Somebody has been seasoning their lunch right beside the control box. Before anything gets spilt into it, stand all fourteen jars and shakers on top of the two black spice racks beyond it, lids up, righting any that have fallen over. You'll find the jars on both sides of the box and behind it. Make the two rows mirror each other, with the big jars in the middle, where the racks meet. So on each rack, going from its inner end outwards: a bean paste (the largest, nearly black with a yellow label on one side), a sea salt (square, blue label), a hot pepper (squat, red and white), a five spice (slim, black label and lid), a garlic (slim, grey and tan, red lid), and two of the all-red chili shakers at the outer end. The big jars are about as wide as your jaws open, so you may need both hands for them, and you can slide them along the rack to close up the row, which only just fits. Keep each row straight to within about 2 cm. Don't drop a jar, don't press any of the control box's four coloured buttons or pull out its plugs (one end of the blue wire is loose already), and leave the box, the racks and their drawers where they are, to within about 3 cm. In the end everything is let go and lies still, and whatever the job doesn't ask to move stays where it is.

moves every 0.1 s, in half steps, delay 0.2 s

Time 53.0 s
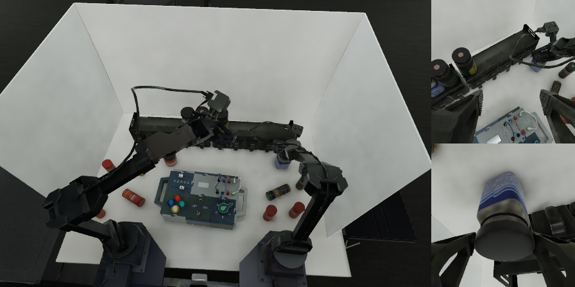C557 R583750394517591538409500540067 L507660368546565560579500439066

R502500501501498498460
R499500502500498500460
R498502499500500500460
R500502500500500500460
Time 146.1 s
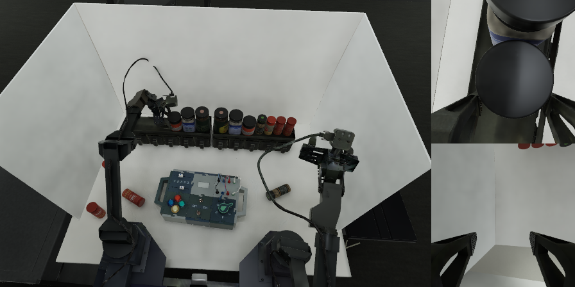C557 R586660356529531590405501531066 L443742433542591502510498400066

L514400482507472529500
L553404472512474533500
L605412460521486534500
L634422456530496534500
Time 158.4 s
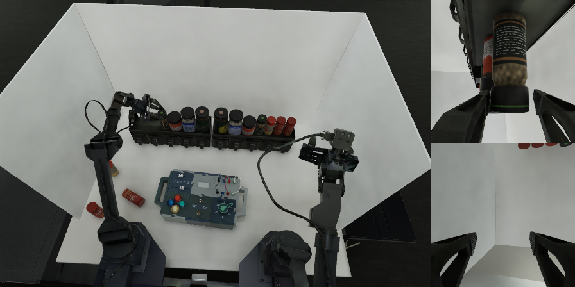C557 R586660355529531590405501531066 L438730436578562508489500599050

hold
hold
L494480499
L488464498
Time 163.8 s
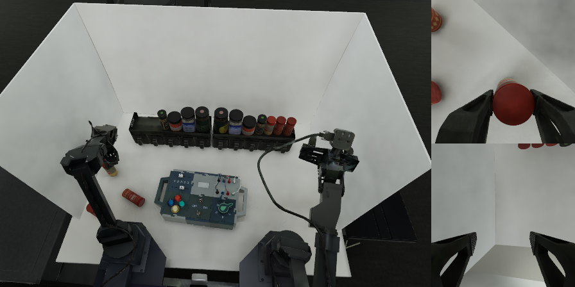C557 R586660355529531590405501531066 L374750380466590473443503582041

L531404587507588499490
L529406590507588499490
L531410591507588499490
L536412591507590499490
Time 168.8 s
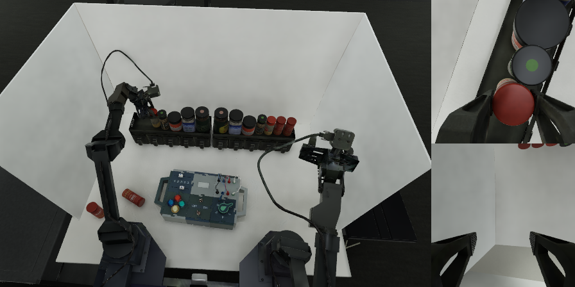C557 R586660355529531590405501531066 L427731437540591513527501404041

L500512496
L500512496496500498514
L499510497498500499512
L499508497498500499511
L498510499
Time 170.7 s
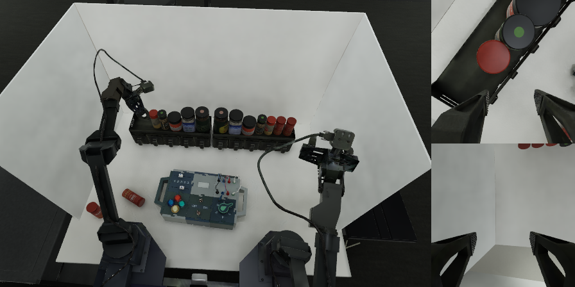C557 R586660355529531590405501531066 L419722425526597502561486422053

L499518416484432539500
L498524410491430543506
L497528408495430545500
L495530402505432546506
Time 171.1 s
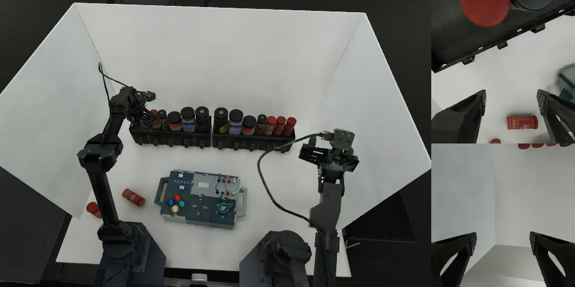C557 R586660355529531590405501531066 L420727410504600493591493459060

L494534395510434546500
L494538388517438545500
L494542384522440543500
L492544383530444538500
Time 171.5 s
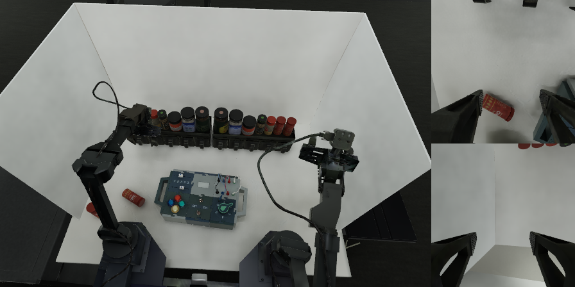C557 R586660355529531590405501531066 L419733392481598491598520504066

L495546382537448533500
L492548383541450526500
L492552383542452520500
L487556387540454510500
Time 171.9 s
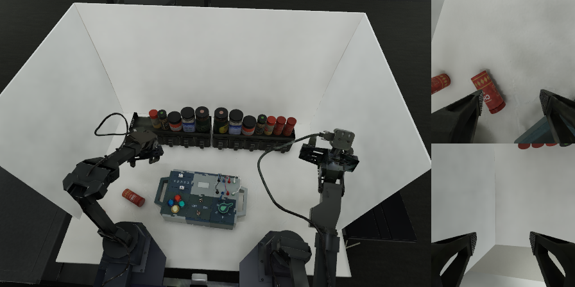C557 R586660355529531590405501531066 L418741371462593497581535547066

L485560392539458503500
L480560415532466499500
L479560432523474499500
L477554458513484500500
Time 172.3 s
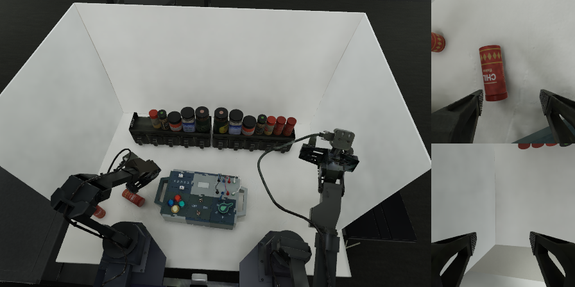C557 R586660355529531590405501531066 L417749352458590509560520578066

L477546474505492503500
L482532483
L486518488495502504500
L488510489495502504500
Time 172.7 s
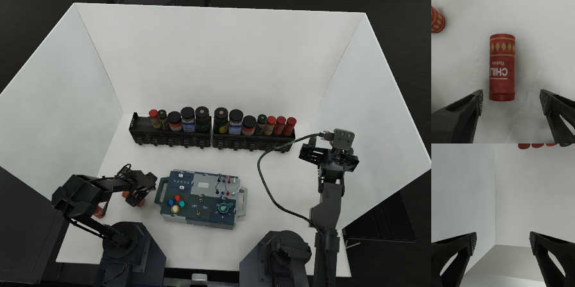C557 R586660355529531590405501531066 L415757346459590514550510586066

L489510490495502504500
L490508488495502504500
L490508488495500504500
L491506491
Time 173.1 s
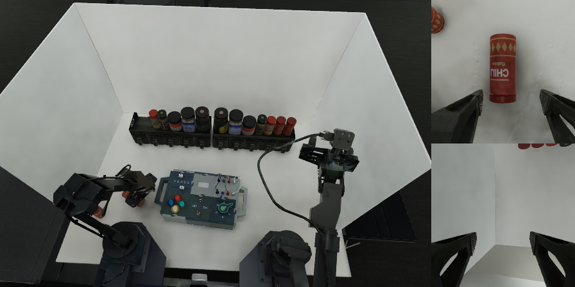C557 R586660355529531590405501531066 L415758346459590515551510586066

L494504494
L496502495
hold
hold
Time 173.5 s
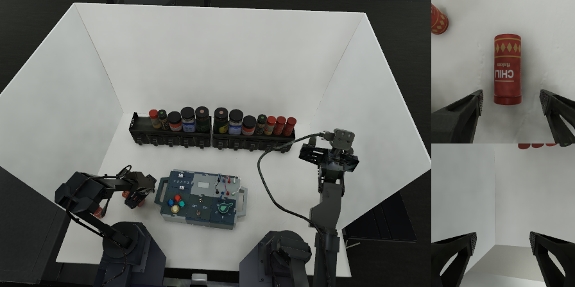C557 R586660355529531590405501531066 L414759345457589513551512585066

hold
L493520501
L485538503
L478554504
L473558504
L478550504
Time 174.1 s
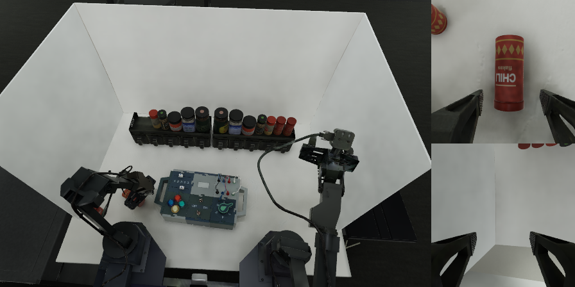C557 R586660355529531590405501531066 L412763345457589513550511586066

L484540505497506501500
L492524503497506501500
L499510502
hold
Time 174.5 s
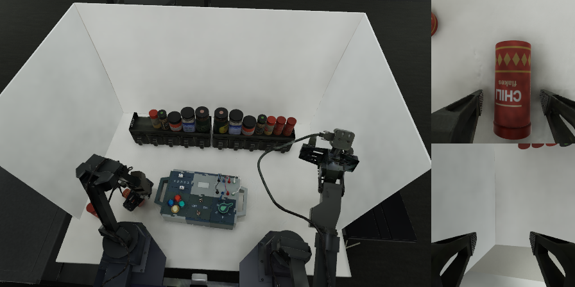C557 R586660355529531590405501531066 L408771346457589513550512586066

hold
L502500501500500500460
L502500501500500500460
L502500501501500498460
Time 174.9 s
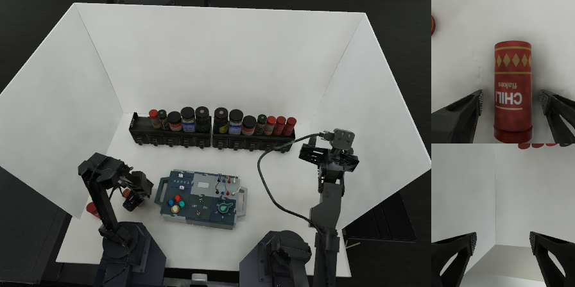C557 R586660355529531590405501531066 L407772346457589513551513585060

L502500501501500498461
L502500501500500500461
L500500500500500500461
L502484501
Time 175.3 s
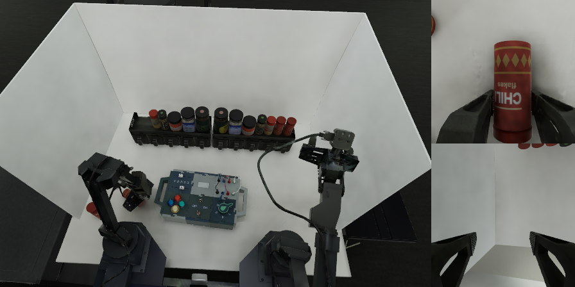C557 R586660355529531590405501531066 L407772346457589513551513585040

L500470500
L500446504
L497432505503496499490
L500420534511472492490
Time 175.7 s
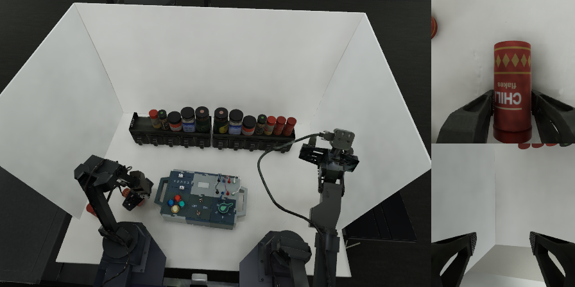C557 R586660355529531590405501531066 L408769346457589513552513585040

L501414562516452483490
L502414598521434473490
L504420617523426465490
L506424634523426453490
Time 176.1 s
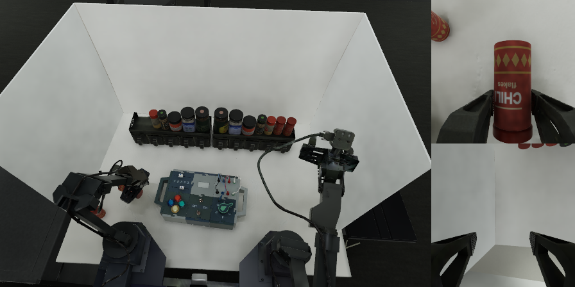C557 R586660355529531590405501531066 L408756352460591510536506593040

L506424643524430447490
L504422651521438439490
L504420656524444433490
L501416657525452427490
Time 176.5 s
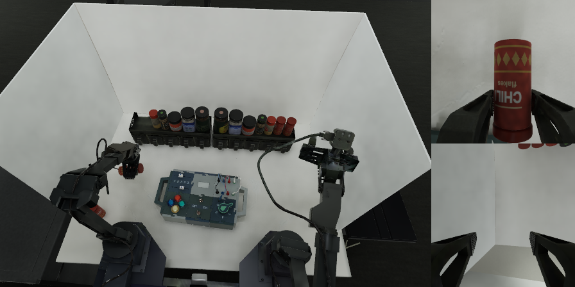C557 R586660355529531590405501531066 L409744373483598507492491599040

L501414657527458424490
L499412656529466420490
L499412656532470418490
L498420657536476419490
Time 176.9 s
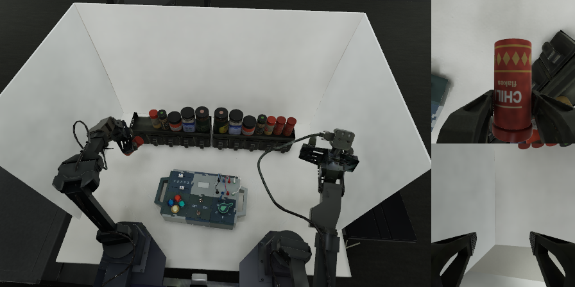C557 R586660355529531590405501531066 L410733398523595519459492591040

L497426659542480420490
L499454642544488433490
L501474623545494445490
L503490585534496461490
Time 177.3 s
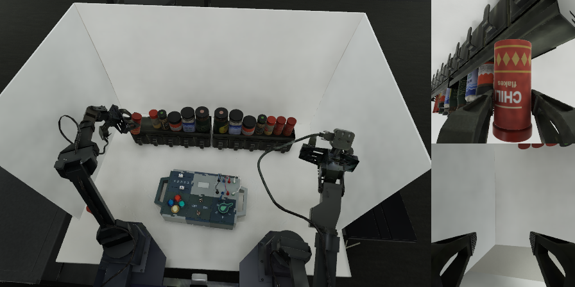C557 R586660355529531590405501531066 L410725424560570540444501583040

L503496554524496472490
L499486531515496485490
L497478519510496494490
L493468514510498498490
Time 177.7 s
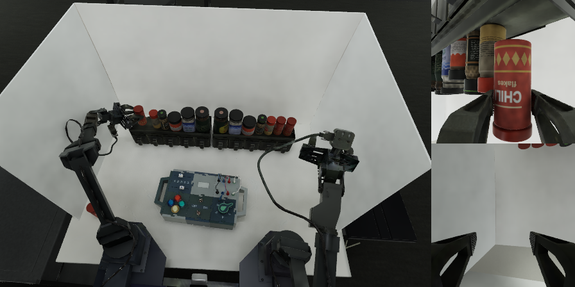C557 R586660355529531590405501531066 L412728436572548550442502581040

L493470512509498500490
L493470512509500500490
L494470511509500500490
L498476508506500501490
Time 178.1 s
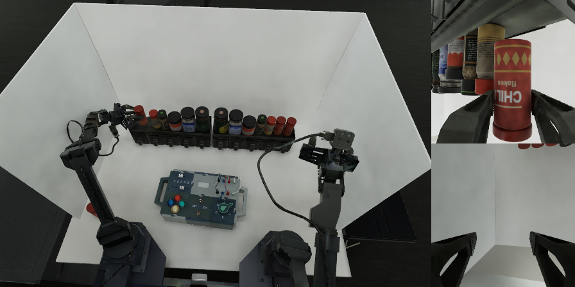C557 R586660355529531590405501531066 L412728437573546551441503581040

L497482505
L498486504
L499488502
L500490500
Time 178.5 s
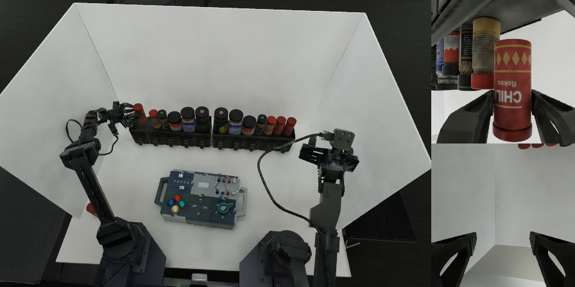C557 R586660355529531590405501531066 L411726438573545552441501581040

L497490501
L500492500
L500494500
hold
hold
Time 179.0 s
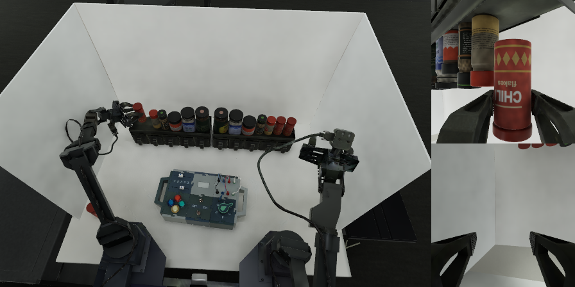C557 R586660355529531590405501531066 L411725438573544553441500581040

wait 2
L511512501
L524526501
L525546500
L524566497
L521576495
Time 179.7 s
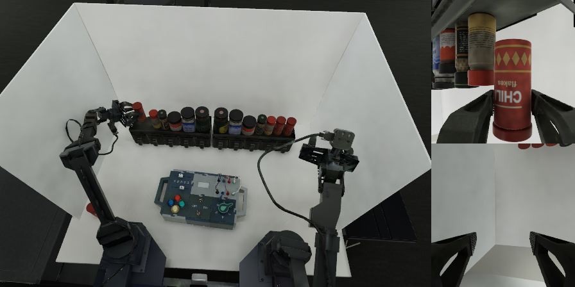C557 R586660355529531590405501531066 L411725439572544554440498580040

L517578493493500496490
L514558494495500497490
L513542493494500499490
L513534493494502499490
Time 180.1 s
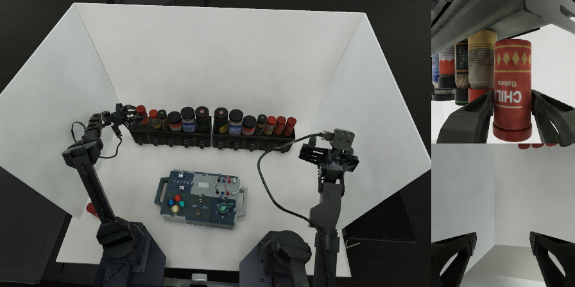C557 R586660355529531590405501531066 L413732440572543555440497580040

L514532491492502498490
L512530490493502496490
L514530491495504497490
L513524493496502498514
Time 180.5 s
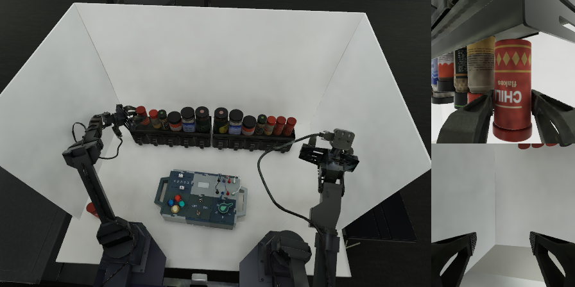C557 R586660355529531590405501531066 L413733440571543555440497580040

L507516495496502500512
L504508497498500499511
L501504498
hold
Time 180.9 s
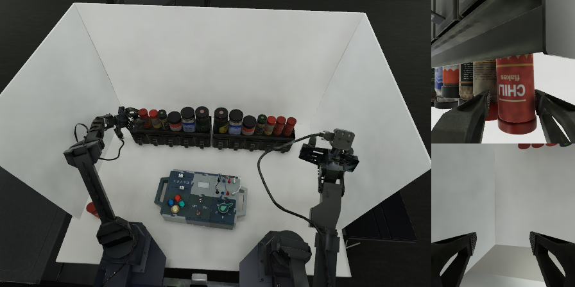C557 R586660355529531590405501531066 L415736439572544553441499581050

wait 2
L495484497
L491466495
L486434493
L481404490
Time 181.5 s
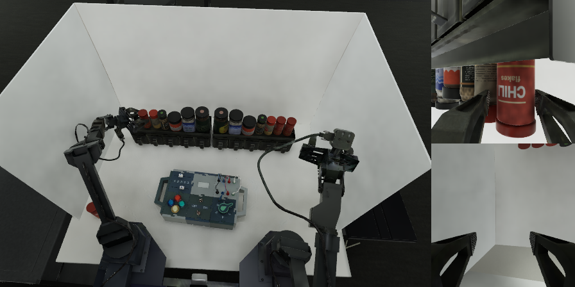C557 R586660355529531590405501531066 L415737438573544553441500581051

L475398482502500510500
L476402476498502517500
L471430448485504533500
L464454422476506546500
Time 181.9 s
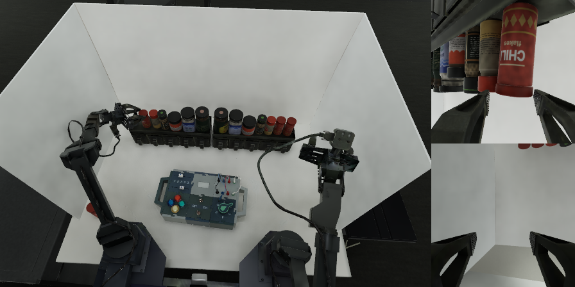C557 R586660355529531590405501531066 L413726436572547551441501581051

L454484385459502553508
L446508363449498554508
L441524351442494553510
L439530346441490552507
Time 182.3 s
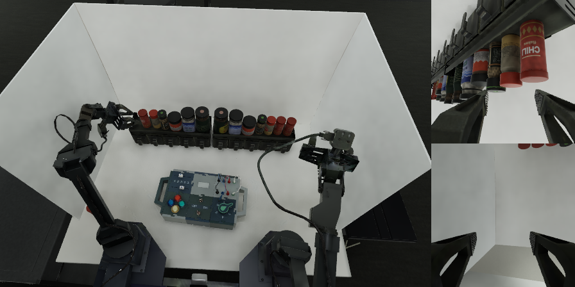C557 R586660355529531590405501531066 L408721421559572537443504582055

L440536344442486551507
L442534345443486552500
L444534346445486552500
L444534346447486553500
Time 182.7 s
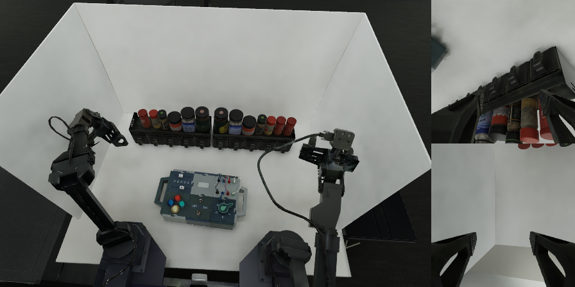C557 R586660355529531590405501531066 L398727394532594509435515574065

L443534348450486555500
L442534345450486557500
L440534348454488557500
L440536353456490554500
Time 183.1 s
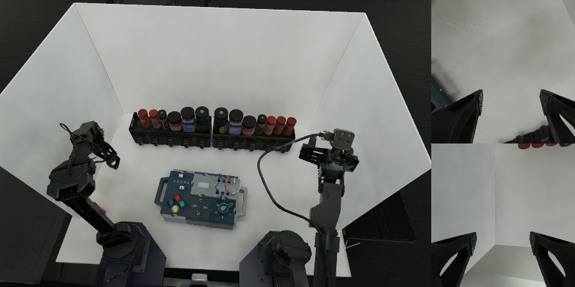C557 R586660355529531590405501531066 L388733367502598480422514562066

L447538377465496545500
L451538400474500536500
L465532429483502523500
L473528452488502514500
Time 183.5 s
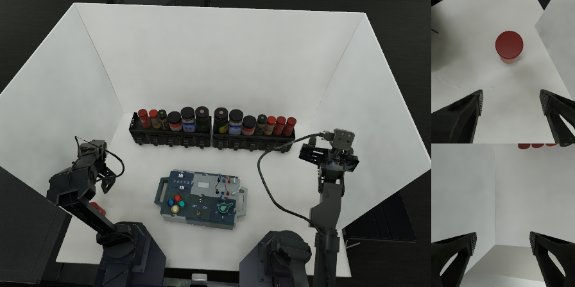C557 R586660355529531590405501531066 L379740343477587457416504554066

L483518473492502507500
L488510485494502503500
L491504491
L494504490
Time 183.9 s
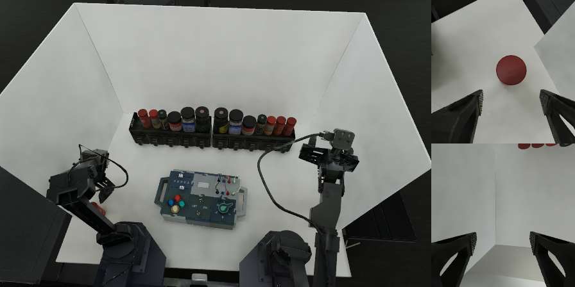C557 R586660355529531590405501531066 L376744337470583453416500555066

L493504492
L493504492
L496502495
L497502496
